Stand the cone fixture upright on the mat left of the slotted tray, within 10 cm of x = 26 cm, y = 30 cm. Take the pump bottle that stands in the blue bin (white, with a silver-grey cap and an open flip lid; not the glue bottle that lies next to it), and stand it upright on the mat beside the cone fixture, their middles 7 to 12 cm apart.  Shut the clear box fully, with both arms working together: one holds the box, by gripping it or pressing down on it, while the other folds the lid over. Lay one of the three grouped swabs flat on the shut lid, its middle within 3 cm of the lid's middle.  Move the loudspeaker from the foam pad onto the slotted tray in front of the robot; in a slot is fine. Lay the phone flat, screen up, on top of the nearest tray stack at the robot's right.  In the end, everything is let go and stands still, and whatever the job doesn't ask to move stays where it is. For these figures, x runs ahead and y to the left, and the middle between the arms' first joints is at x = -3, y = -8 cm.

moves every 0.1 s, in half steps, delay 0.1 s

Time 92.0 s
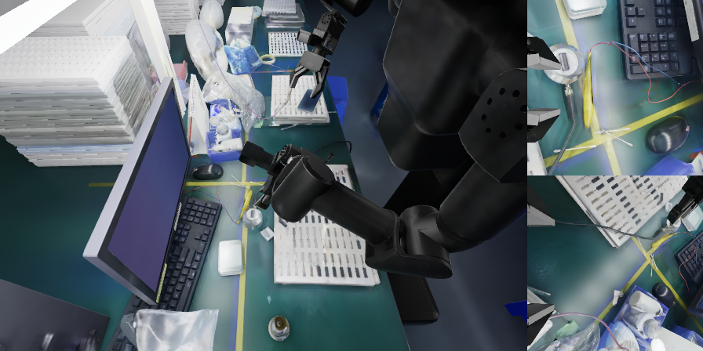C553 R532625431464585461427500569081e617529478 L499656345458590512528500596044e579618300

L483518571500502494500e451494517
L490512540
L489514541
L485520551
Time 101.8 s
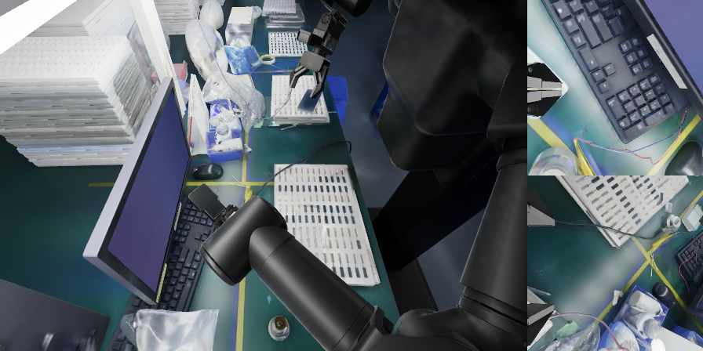C553 R532625431464585461427500569081e617529478 L474660313468591527564500577002e547583249

L497508494
L498512496
L498514496
L500516497
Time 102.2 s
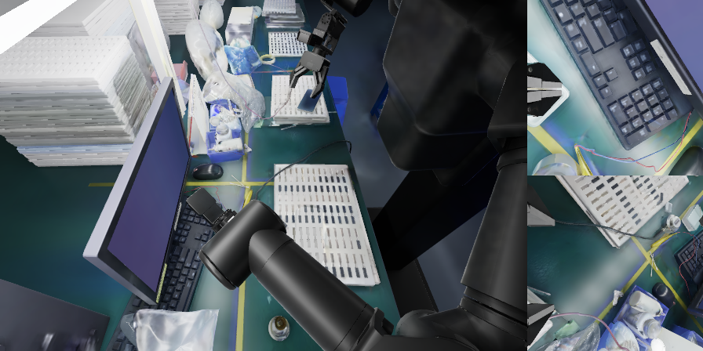C553 R532625431464585461427500569081e617529478 L473661312468591527564500577002e547583249

L500516497
L501514499
L501510501
L503506503
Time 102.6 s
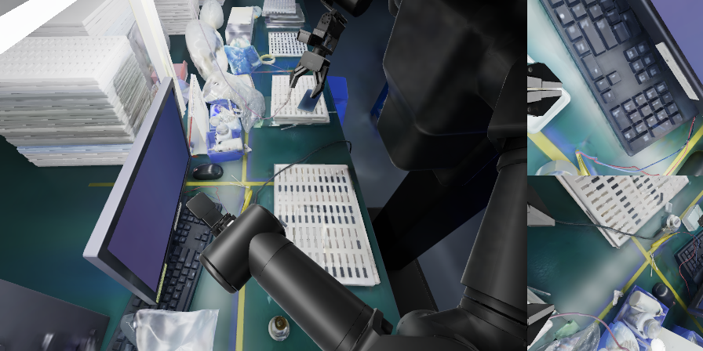C553 R532625431464585461427500569081e617529478 L472663311468591526564500577002e547583249

L502504504
L502504504
L502504504
L503502503
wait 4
L501500501500502500517
L500500500500502500517
L499500499500500500513
